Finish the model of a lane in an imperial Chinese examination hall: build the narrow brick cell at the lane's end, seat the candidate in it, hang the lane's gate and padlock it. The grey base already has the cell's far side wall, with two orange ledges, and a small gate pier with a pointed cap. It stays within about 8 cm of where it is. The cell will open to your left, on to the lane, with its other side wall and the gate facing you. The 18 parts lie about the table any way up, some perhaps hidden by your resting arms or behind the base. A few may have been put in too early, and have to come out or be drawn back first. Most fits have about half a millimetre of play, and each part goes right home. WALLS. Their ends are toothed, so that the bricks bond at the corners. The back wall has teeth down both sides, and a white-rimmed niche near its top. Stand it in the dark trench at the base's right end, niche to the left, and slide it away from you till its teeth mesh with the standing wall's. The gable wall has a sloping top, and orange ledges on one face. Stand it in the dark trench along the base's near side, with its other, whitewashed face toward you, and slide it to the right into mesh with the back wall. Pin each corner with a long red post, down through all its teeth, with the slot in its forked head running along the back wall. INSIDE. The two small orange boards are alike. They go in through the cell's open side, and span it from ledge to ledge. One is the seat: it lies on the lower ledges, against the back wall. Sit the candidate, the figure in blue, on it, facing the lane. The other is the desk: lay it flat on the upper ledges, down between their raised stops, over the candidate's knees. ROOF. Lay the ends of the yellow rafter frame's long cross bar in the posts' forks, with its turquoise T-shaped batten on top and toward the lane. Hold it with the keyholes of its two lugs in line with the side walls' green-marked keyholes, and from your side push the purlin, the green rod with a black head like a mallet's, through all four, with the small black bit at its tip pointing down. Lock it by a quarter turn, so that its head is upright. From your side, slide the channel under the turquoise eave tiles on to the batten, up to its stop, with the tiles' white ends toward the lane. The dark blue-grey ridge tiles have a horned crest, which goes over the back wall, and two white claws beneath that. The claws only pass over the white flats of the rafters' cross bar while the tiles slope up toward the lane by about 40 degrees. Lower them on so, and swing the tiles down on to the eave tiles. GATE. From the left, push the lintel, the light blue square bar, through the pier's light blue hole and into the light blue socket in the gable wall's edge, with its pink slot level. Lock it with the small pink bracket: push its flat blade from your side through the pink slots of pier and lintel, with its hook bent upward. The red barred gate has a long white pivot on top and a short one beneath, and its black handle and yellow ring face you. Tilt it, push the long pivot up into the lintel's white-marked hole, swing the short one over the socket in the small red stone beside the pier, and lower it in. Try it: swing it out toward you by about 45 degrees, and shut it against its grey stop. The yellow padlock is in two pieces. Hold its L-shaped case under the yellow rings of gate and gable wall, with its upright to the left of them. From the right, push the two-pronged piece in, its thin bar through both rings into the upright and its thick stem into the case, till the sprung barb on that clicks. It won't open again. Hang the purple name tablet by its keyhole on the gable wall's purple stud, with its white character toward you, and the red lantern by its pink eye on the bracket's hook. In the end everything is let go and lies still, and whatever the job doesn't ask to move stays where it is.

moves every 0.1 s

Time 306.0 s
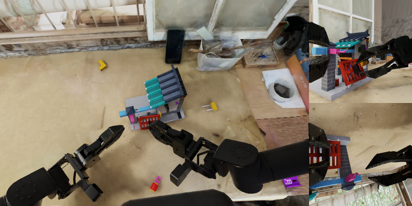C567 R497664296422536552489411544026e622601261 L474650292572501570499600500022e379594202

hold
R499500502502500501490
R499500503503500501490
R500504504504500500490
R500503505505500501490
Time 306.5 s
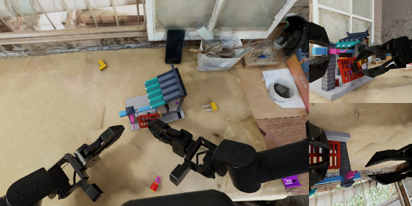C567 R497663297422531554490408539026e621602262 L474650292572501570499600500022e379594202

R500505505504500501490
R500505505504500501490
R499504504504500501490
R500503503503500500490
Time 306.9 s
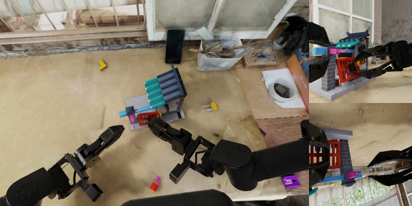C567 R496663299421526555492406533026e620604263 L474650292572501570499600500022e379594202

R500502502503501500490
R501501503504501501490
R500502501
R501503501502500500490
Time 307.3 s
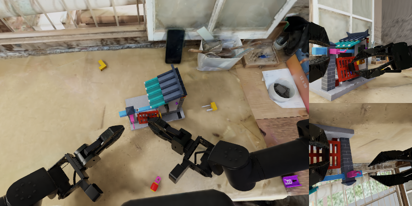C567 R496663300421522557494404528026e619605263 L474650292572501570499600500022e379594202

R500501501503500500490
R500502502503500500490
R500500502503500501490
R501499502504500501490
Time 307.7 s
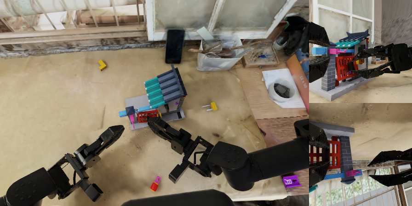C567 R496662301421518558495403524026e619606264 L474650292572501570499600500022e379594202

R500499502504500500490
R500499502503500500490
R500499502e501504497
R500497502
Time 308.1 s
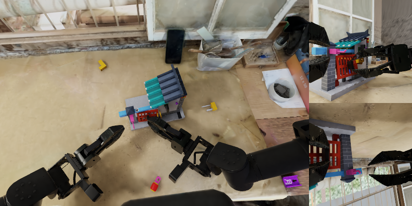C567 R496662301420516558495402520026e618606264 L474650292572501570499600500022e379594202

R500496502
R500494502501501501490
R500495502
R500498501
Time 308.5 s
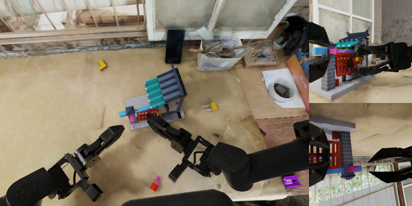C567 R496660302421515559496402520026e619607263 L474650292572501570499600500022e379594202

hold
hold
R500501501502500500490
R500501502503500500490
R500502502504500501490
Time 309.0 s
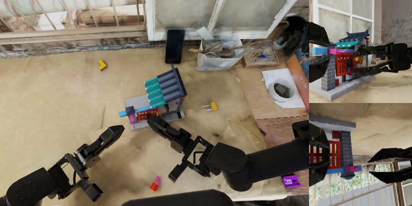C567 R496660302420513559497401517026e618607263 L474650292572501570499600500022e379594202

R500502502505500501490
R500503502506500501490
R500503502505500501490
R500503502505500501490
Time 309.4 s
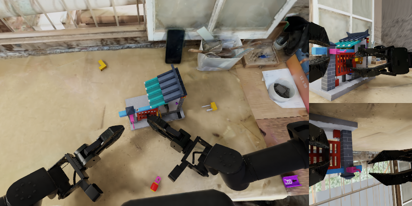C567 R495661303420507560499400510026e617610264 L474650292572501570499600500022e379594202

R500503502505500500490
R500503502504500500490
R500503501504500501490
R500503501504500501490
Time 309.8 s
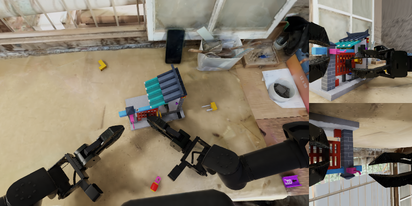C567 R495661303420502560500400503026e615611264 L474650292572501570499600500022e379594202

R500502501503500500490
hold
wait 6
R501502500
R501503500500500499490
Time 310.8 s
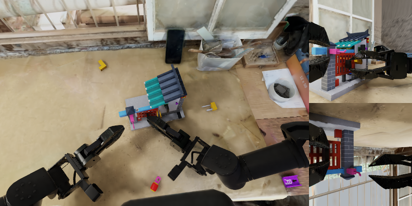C567 R495662304420501560500400501026e615612265 L474650292572501570499600500022e379594202

R501504500
R500503500
R500502500
R500503500
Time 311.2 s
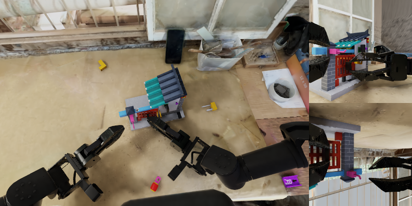C567 R495663304420502560499400501026e614612265 L474650292572501570499600500022e379594202

R500503500
R500503500
R500501500
R500500500
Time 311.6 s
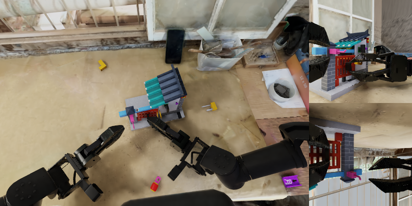C567 R495663304420501560499400501026e614613265 L474650292572501570499600500022e379594202

hold
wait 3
R500500500500500501508
hold
hold
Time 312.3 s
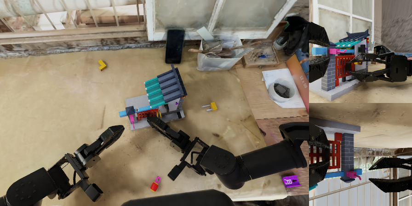C567 R495663304420501560500400501026e614613265 L474650292572501570499600500022e379594202

R500500500500501500500
hold
hold
R500500499500501500500
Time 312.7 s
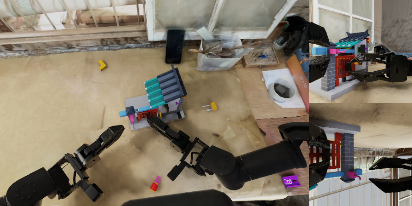C567 R495663304421501561500400501026e614614265 L474650292572501570499600500022e379594202

R500500499500502500500
R499500498500504500500
R498500497500506500500
R498500496500508500500
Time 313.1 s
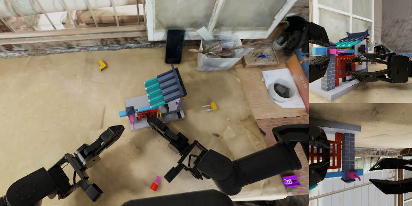C567 R495663303425501566499400500026e611617265 L474650292572501570499600500022e379594202

R497500494499508501500
R497500494499506501500
R497500494499504501500
R497500496
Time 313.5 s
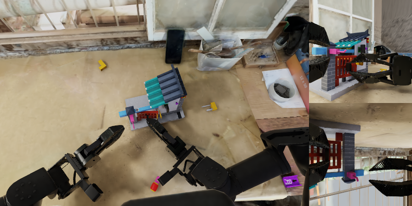C567 R495663302430501572500400501026e608623264 L474650292572501570499600500022e379594202

R498500497
hold
hold
hold
hold
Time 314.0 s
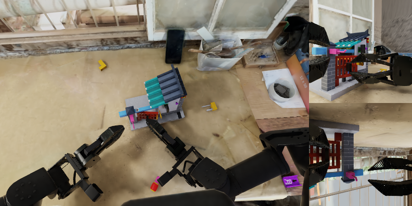C567 R495663302430501572500400501026e607623264 L474650292572501570499600500022e379594202

R499500499500500500514
R500500499500500500511
R500499500500500500509
hold
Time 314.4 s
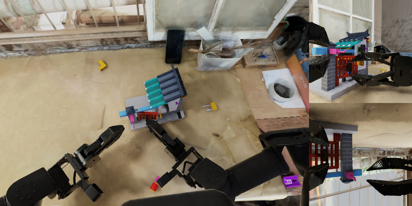C567 R494663301430501572500400502036e607623264 L474650292572501570499600500022e379594202

hold
R501499502
hold
R503500498
R506500494
R509500490
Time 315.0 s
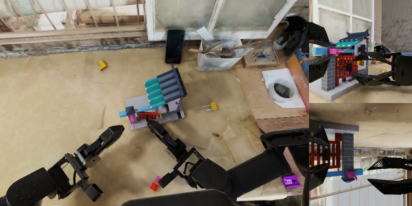C567 R496663300430501572500400501037e608623263 L474650292572501570499600500022e379594202

R511500488
R510501489
R509501490
R505501494
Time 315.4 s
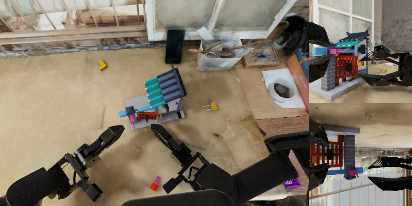C567 R499663297430501572500400501037e611622261 L474650292572501570499600500022e379594202

R502501497
hold
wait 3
R499498498496499499500
R499497497493499498500
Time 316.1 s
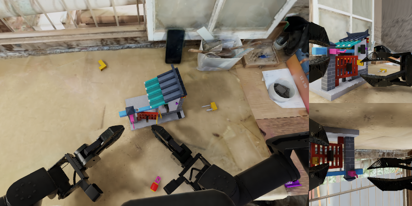C567 R500663296430504571499400505037e612621261 L474650292572501570499600500022e379594202

R498493496490498497500
R498492495488497495500
R497486495485496494500
R497483496483495494500
